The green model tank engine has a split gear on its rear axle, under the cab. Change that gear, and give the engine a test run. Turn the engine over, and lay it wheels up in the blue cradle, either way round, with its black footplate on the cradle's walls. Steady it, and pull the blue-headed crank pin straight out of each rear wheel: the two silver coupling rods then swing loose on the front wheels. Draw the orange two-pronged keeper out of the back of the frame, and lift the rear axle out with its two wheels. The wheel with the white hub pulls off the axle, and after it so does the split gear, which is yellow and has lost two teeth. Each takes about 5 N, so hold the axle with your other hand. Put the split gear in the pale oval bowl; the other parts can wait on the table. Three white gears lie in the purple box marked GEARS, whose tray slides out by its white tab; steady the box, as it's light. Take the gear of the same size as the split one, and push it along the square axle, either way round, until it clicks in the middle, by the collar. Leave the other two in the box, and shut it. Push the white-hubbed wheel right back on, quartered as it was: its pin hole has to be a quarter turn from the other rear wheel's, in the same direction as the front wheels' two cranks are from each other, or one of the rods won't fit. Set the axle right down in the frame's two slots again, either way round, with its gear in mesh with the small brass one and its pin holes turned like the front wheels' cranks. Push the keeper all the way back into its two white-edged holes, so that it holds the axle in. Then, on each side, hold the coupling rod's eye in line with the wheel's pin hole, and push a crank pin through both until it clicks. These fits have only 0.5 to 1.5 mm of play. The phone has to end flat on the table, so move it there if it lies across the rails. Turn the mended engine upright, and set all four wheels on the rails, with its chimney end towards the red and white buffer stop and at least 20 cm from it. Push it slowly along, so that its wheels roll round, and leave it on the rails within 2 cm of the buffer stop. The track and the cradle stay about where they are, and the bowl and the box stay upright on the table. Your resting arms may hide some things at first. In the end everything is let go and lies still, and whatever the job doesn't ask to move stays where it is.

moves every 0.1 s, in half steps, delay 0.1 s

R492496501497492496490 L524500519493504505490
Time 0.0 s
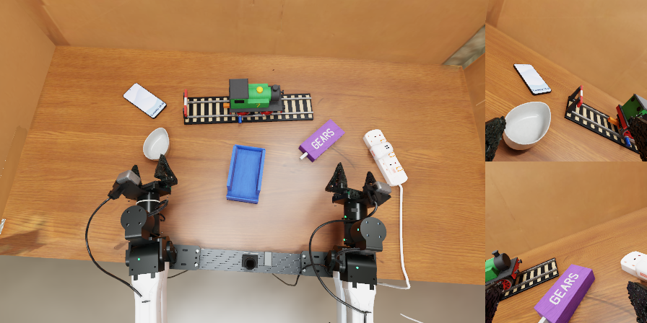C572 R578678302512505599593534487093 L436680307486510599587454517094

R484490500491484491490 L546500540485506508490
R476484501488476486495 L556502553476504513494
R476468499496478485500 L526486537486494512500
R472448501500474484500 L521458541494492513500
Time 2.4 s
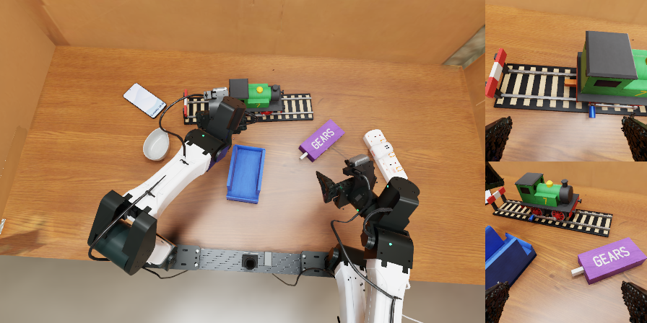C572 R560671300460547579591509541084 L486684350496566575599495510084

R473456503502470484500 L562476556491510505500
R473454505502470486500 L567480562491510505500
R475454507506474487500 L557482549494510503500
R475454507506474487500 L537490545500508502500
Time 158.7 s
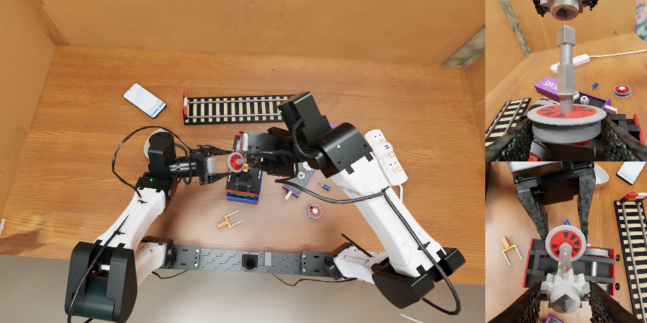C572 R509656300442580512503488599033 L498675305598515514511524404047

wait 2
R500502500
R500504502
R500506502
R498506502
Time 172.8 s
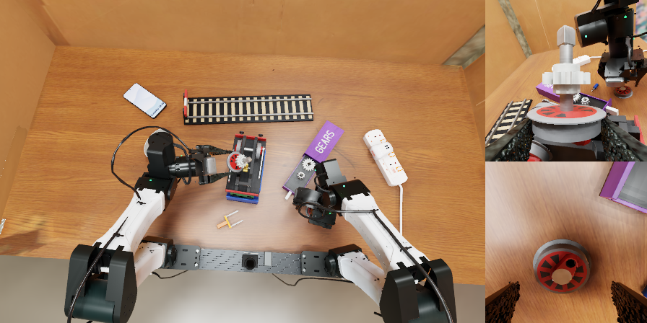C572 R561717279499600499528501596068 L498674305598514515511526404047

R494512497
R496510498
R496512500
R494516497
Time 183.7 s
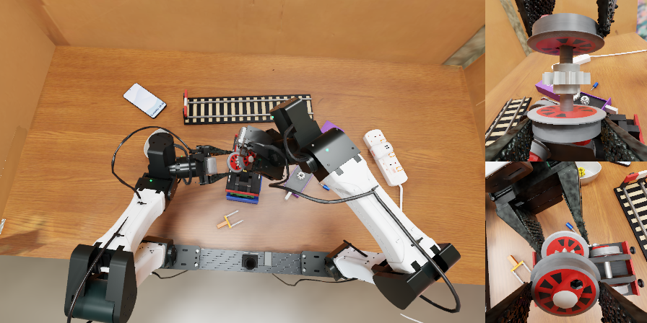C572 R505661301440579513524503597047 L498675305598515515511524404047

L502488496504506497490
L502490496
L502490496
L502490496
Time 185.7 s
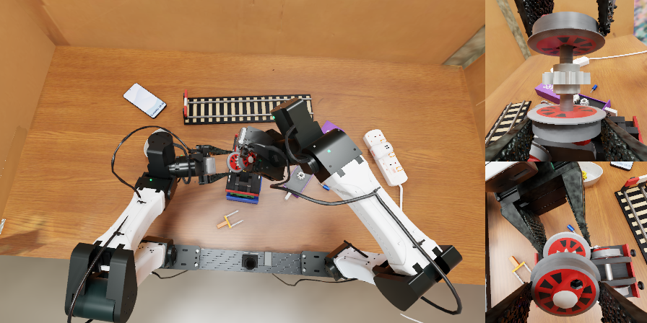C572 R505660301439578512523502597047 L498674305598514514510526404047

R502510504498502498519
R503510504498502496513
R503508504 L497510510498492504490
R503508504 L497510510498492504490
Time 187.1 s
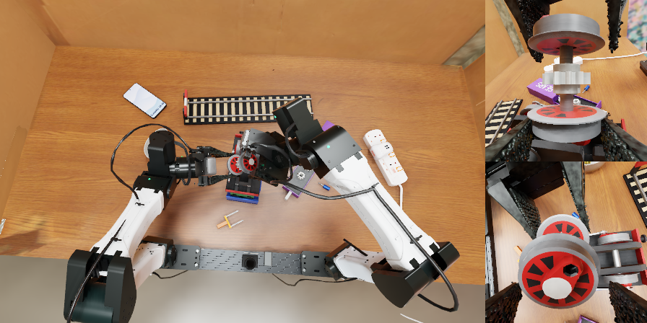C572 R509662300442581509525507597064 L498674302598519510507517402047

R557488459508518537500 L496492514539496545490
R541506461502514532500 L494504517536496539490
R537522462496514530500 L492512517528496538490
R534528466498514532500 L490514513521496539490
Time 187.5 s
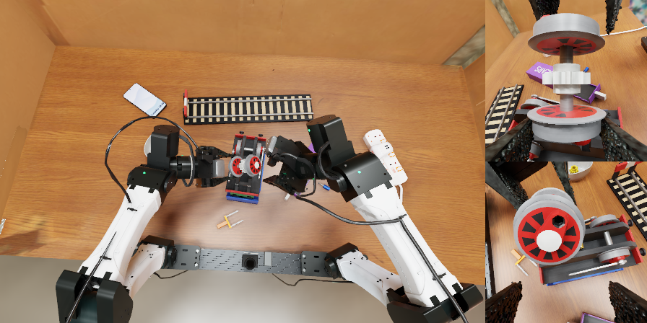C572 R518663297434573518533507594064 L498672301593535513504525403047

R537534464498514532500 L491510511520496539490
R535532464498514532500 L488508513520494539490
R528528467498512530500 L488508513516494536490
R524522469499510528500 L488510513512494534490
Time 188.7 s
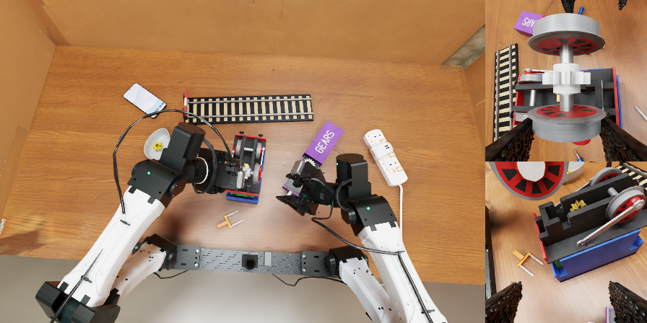C572 R529679289422556526543519588064 L497671298562575523489538408047

R500484500 L480542518503488527490
R500492500 L484542514499492522490
L487540510498494518490
L489542507496494514490
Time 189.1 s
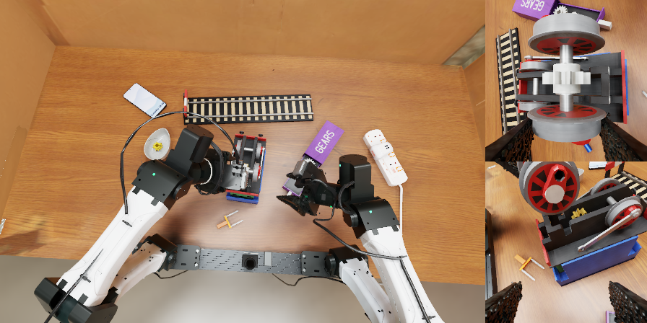C572 R529677288420554527543518589064 L495673300553580529488541409047

L491544505495496509490
L492550501493496509490
L490548499491496509490
L490542499491496509490
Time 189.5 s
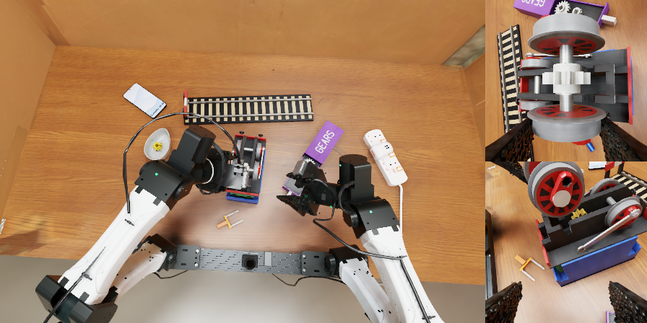C572 R529677288420554528543518588064 L495675301552580530488542410047

L490538499493498509490
L490538499493498509490
L490538499493498509490
L490538499493498509490
L492532499493498509490
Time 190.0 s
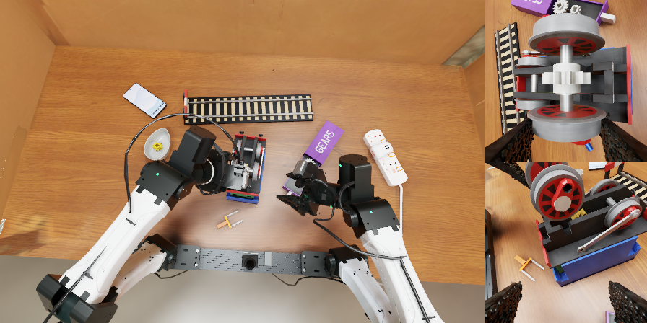C572 R529677288420554528543518588064 L495676301551581530488541409047

L494520499495498505490
L496510500
L498504500
hold
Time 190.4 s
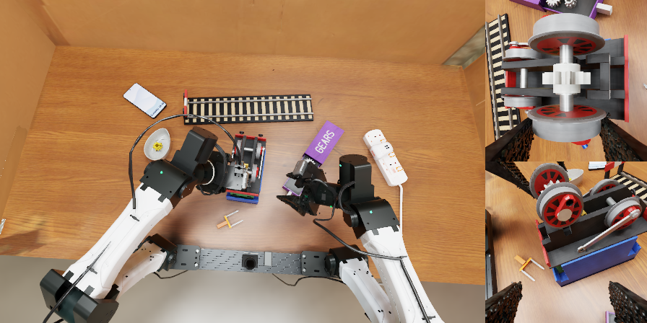C572 R529677288420554528543518588064 L494680301548583528488538408047

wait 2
L500502500
L502504498
L504504498500502500490
L504504498
L504504498
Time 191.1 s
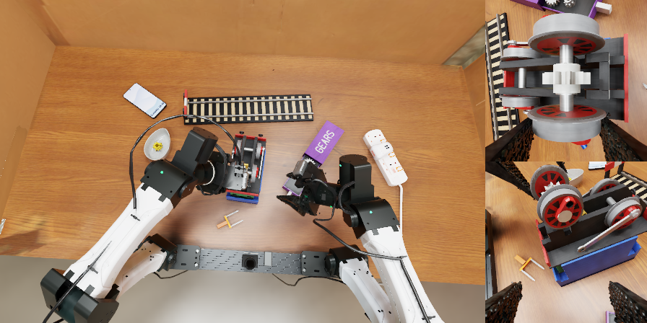C572 R529677288420554528543518588064 L494680301548583528488538408047

L504506498
L504506498
L504506497
L504506497
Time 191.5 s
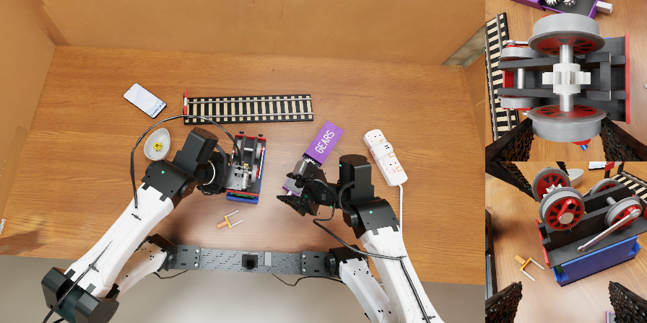C572 R529677288420554528543518588064 L494681301548583528488538408047

L504506497
L502504498
hold
hold
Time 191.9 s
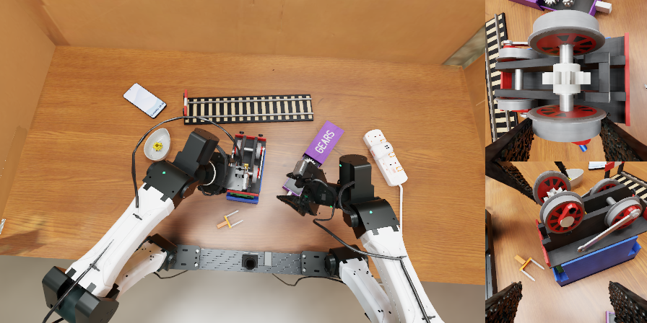C572 R529677288420554528543518588064 L495682301548583528488538408047

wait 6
L500506498
L500510500
L502510502
L502508502500500496490
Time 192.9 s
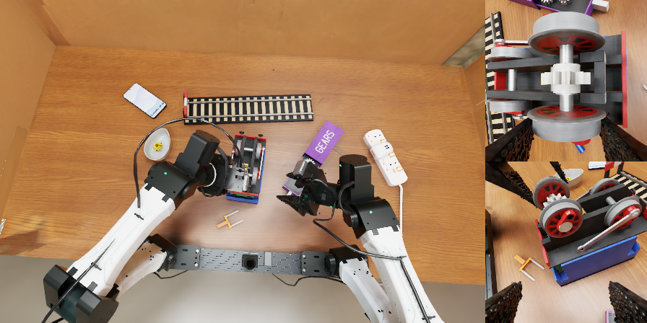C572 R529677288420554528543518588064 L495684300548583527487537408047

L502510502
L502508500
L502504502
L502502502
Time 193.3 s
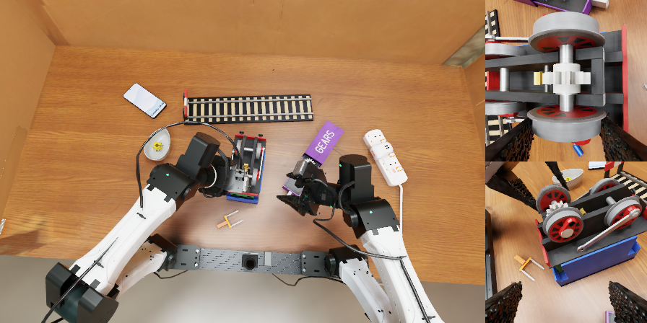C572 R529677288420554528543518588064 L495687300548583527487537408047

L504500502
L504502502
L502502502
L502502500
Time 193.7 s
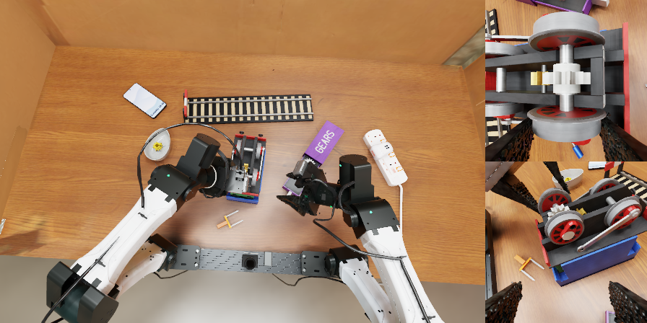C572 R529677288420554528543518588064 L495688300548583528487538408047

L502504500
L502504498
hold
hold
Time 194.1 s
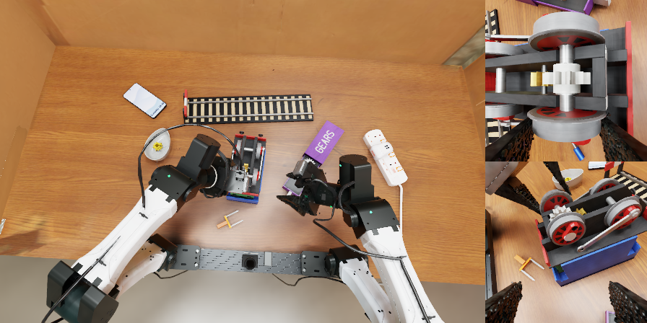C572 R529677288420554528543518588064 L495689301549583528487539409047

hold
hold
L500504498504500498490
L500508498510502497490
L500508498514502498490
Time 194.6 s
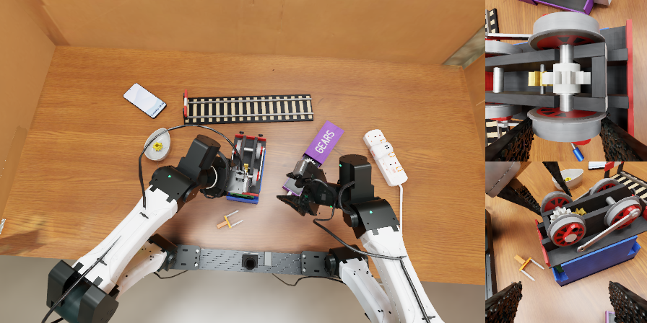C572 R529677288420554528543518588064 L495690301549582529488539409047

L500504498516500498490
L500504500518500500490
L498504500518500500490
L498504500518502500490
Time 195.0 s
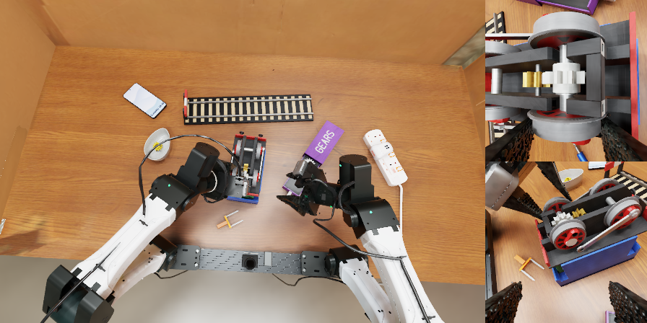C572 R529677288420554528543518588064 L495692301551579536488547413047

L498508500518502502490
L498508500512502503490
L498508500505502505490
L498508500
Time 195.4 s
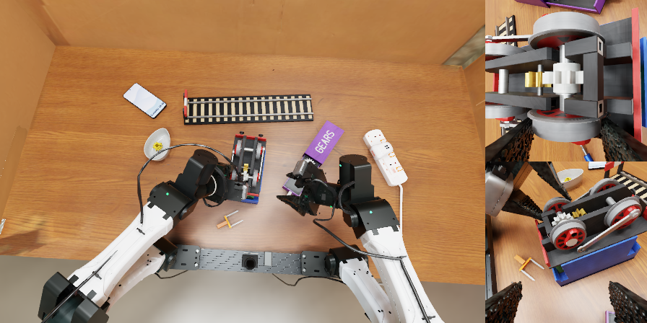C572 R529677288420554528543518588064 L495692301552575542489554416047

L498506500
L498506500
L498508500
L498508500
L498506500
L498506500
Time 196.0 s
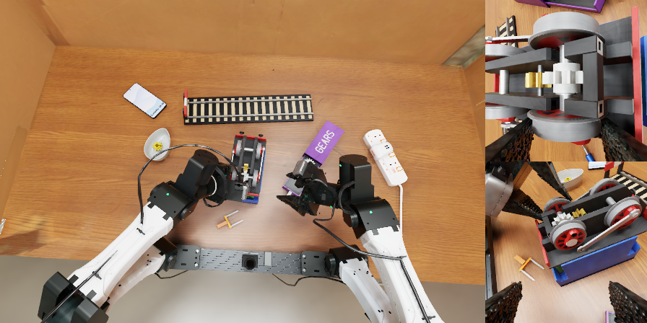C572 R529677288420554528543518588064 L495692301551575542488555417047

L498506500
L498506500
L498506500
L498506500
L498506500500498502514
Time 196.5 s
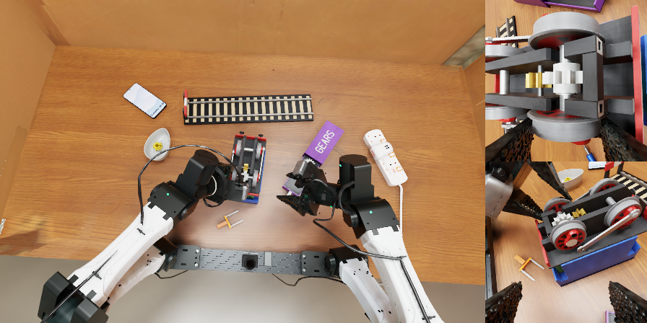C572 R529677288420554528543518588064 L495692301551575542488555418047

L498504500500498500512
L498502500500498500508
L500494502
L500494502
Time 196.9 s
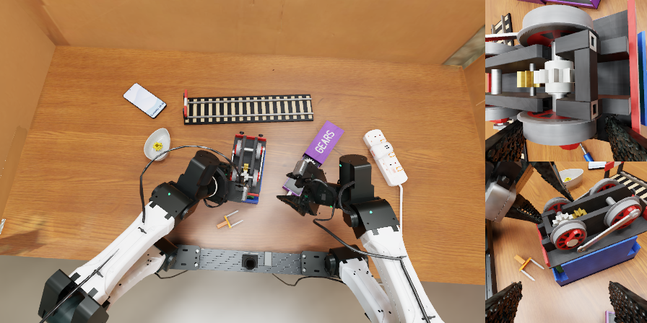C572 R529677288420554528543518588064 L495693301550576542487554417058

L500494500
L500494500
L500494500
L500494502
L500494502
L489476493
L478458485
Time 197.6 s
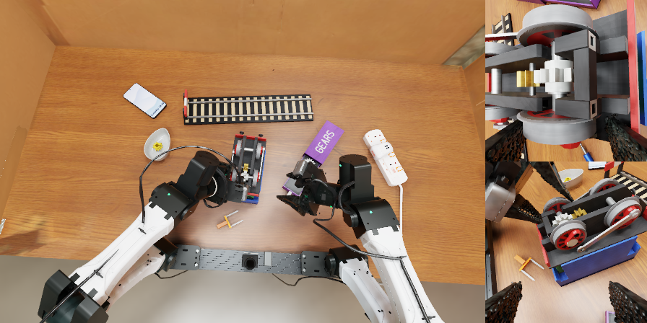C572 R529677288420554528543518588064 L495693301550576542487554417058

L471444474496496498500
L472442468492492497500
L482458466486482496500
L495460473485470494500
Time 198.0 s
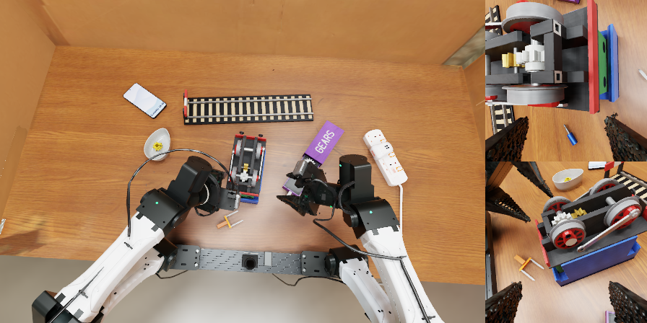C572 R529677288420554528543518588064 L489691293546581537487548413058

L501474472480462496500
L499488472478456497500
L497502471478452497500
L497510473476450495500
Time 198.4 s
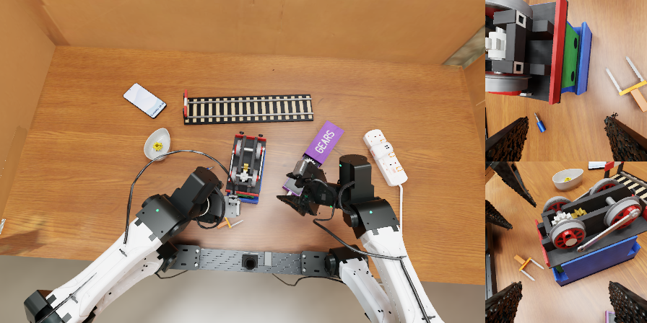C572 R529677288420554528543518588064 L487693284537587531498535406058

L496524469474450497500
L492540463472450501500
L489552456468452502500
L489554456467450504500
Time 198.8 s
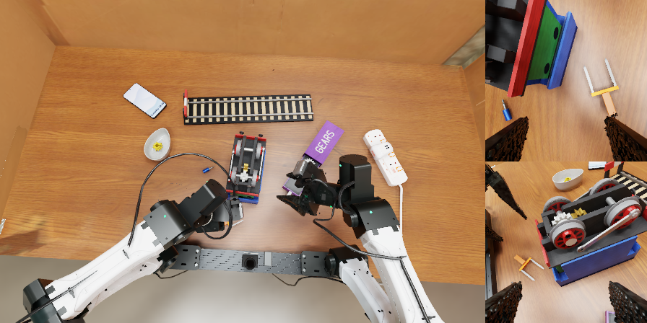C572 R529677288420554528543518588064 L486698277531592525517521404058

L493534473478462501500
L497530475480466502500
L497530475480470502500
L497532471480472502500
